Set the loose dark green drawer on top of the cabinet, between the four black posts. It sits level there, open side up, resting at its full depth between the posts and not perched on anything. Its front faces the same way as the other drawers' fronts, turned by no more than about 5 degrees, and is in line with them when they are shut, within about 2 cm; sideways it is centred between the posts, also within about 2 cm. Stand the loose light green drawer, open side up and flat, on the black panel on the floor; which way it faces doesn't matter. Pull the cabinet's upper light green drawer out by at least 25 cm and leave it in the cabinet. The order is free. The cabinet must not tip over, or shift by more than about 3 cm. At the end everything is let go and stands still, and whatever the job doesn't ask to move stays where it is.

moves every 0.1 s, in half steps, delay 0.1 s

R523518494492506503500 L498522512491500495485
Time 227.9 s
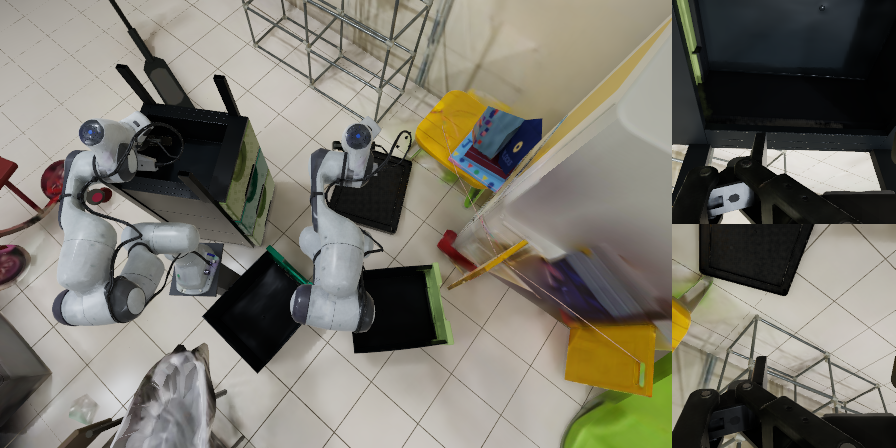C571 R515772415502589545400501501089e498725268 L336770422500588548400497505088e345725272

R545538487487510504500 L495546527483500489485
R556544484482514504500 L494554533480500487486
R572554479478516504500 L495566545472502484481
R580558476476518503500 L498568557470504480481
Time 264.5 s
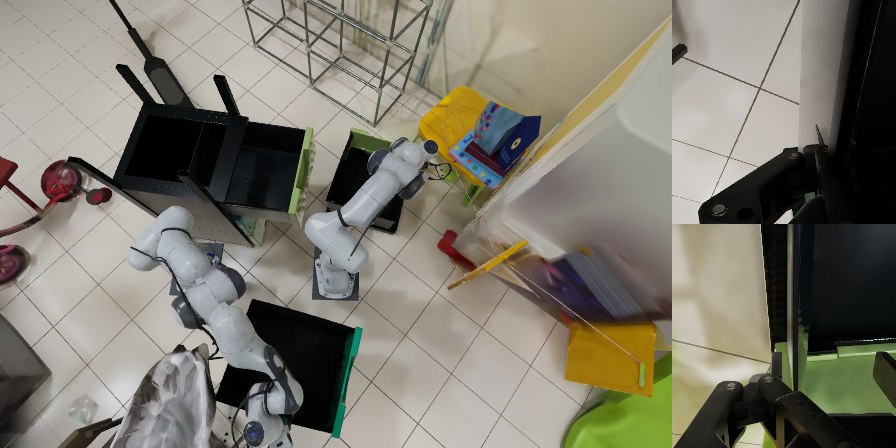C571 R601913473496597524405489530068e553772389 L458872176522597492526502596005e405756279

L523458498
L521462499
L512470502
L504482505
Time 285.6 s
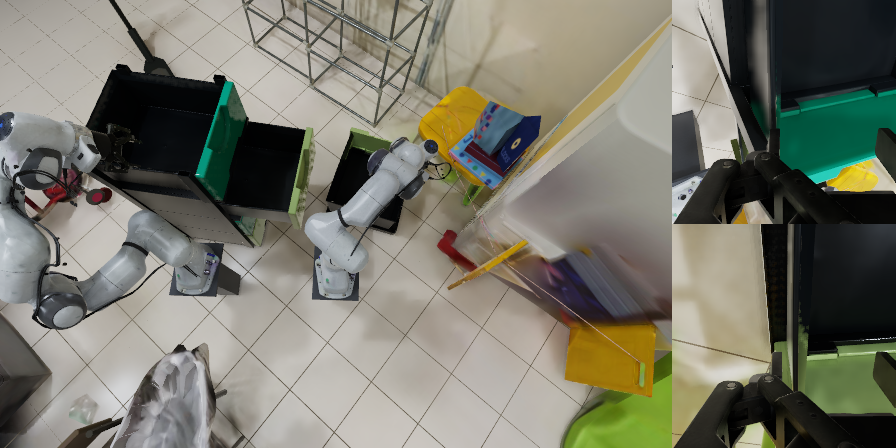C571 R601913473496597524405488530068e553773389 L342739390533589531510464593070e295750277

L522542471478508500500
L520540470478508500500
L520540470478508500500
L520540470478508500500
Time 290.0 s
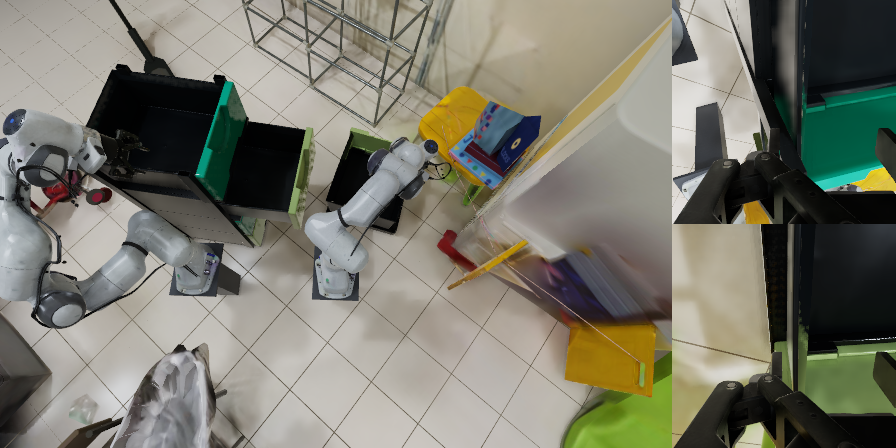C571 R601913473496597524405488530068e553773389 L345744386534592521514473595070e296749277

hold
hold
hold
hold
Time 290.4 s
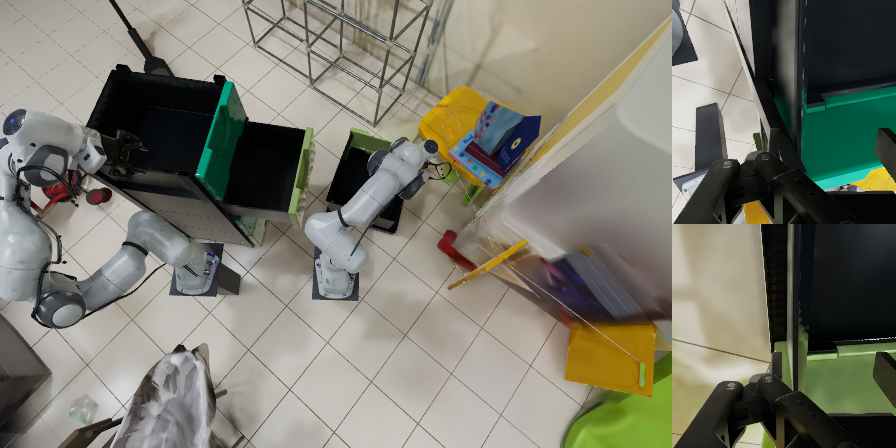C571 R601913473496597524405488530068e553773389 L345744386534592521514473595070e296749277

hold
hold
hold
hold
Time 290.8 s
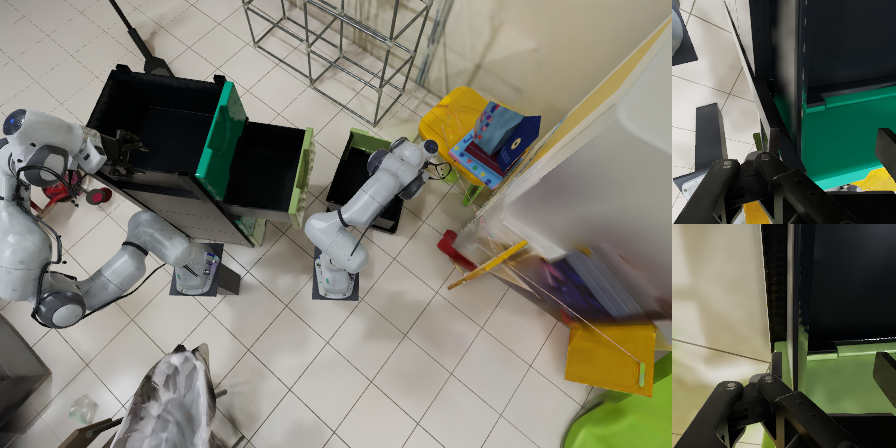C571 R601913473496597524405488530068e553773389 L345744386534592521514473595070e296749277

done
